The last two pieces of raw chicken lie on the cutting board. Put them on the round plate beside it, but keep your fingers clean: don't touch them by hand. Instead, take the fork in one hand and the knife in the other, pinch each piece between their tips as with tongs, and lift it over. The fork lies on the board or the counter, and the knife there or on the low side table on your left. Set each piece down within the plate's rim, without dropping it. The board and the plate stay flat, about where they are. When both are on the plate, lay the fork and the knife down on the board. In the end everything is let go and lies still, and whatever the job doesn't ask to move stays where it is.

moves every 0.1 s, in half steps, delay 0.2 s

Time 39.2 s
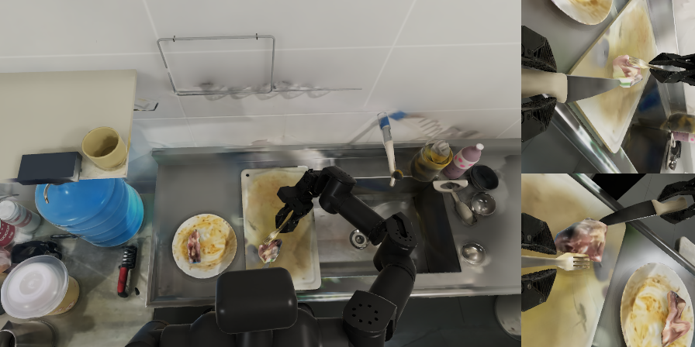C567 R518828338455575452449522583019e591748301 L480832275559548565575498434032e411740181

L495500503
L495500503
L495500503
L495500503
L495500503
L495500503
R489494503 L484496504501500502490
R480490503 L471494506
R468486503499502502490 L458492508499504502490
R461486503499504502490 L449492510
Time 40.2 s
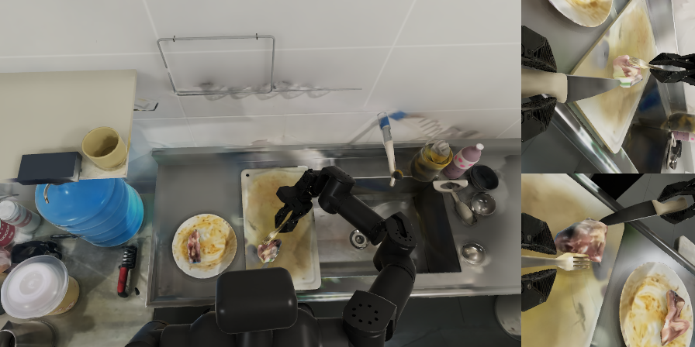C567 R517827338455575452449523583019e591748302 L478832275559548565575499433032e410739182

R451486504501506502490 L438494513501504502490
R445486502501506502490 L431496513501506502490
R443488502501504502490 L427498514501506504490
R443488504501504502490 L427500514499506502490
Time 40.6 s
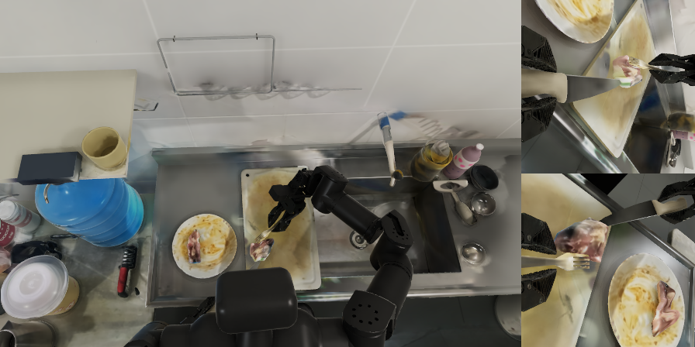C567 R510826338453575453452523585019e588748303 L469830277561548563572499431032e404736184

R443490504500506500490 L427502514499506502490
R443492504500506500490 L426504516499506504490
R443492502501506502490 L430504512499504502490
R443494502501506502490 L430504512499504502490e483498516
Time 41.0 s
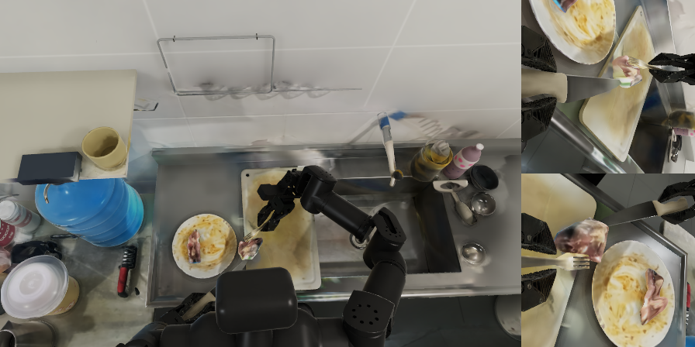C567 R500825339451575456457523587019e584749305 L456829280564548560568499427032e396734188

R448496501499506502490 L433506513499504502490
R449496502 L435506514499504502490
R451496502499504502490 L440506513499504502490
R453498503501506502490 L441506516499504502490
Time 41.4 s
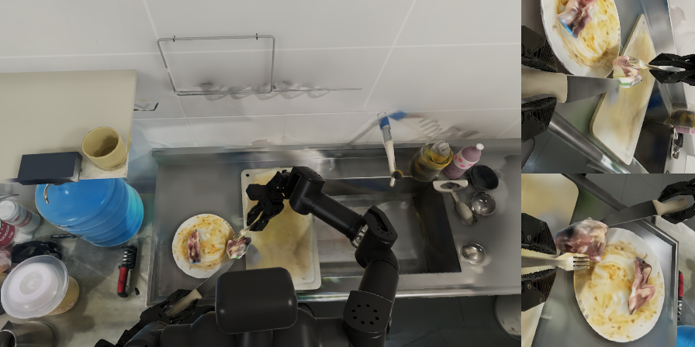C567 R490825339449575458460523589019e579750306 L443829282567548557565499424032e392733192

R455498503501506502490 L445506515499504502490
R458500502499506502490 L448508512
R460500501 L453508511499502502490
R465502500500504500490 L455508512500504500490
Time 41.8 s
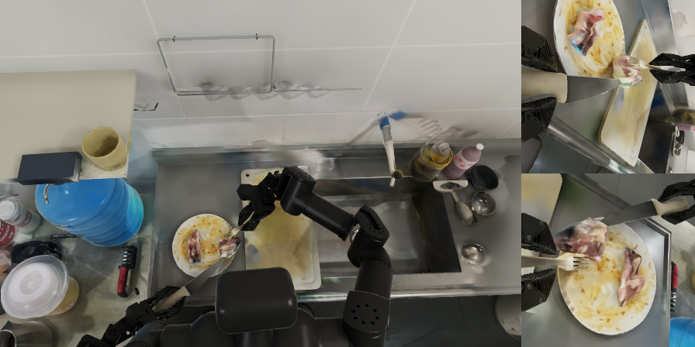C567 R482825340447575460464523590019e574752307 L433829285569548554563499422032e388734196

R466502502 L457508512e496516513
R468504501499504502490e476512497 L461510511499502502490e499516510
R470506502e478512496 L464510510
R473506500499504502490 L466510509500500500490
